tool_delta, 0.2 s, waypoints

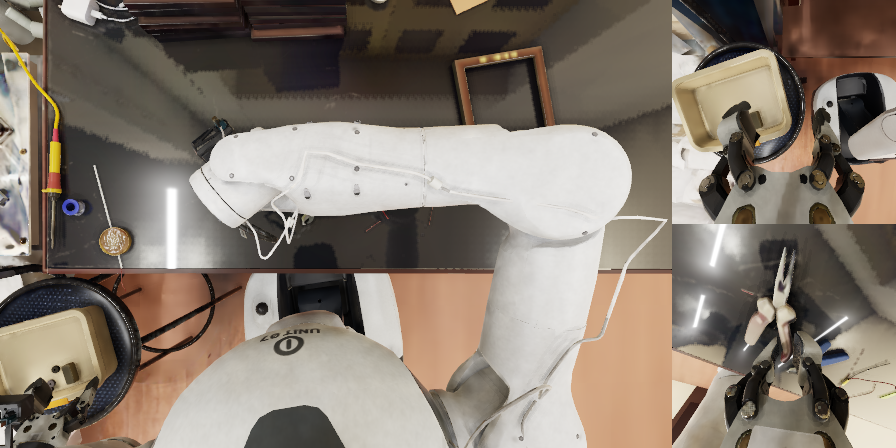R -96 633 62, -5 100 6, 76 0 64, 19. L -492 675 -318, -8 79 61, 100 8 3, 78. Camera 656, 4 100 -1, 100 -4 0

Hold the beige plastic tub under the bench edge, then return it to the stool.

R504504467500500500481 L499499534516498493488
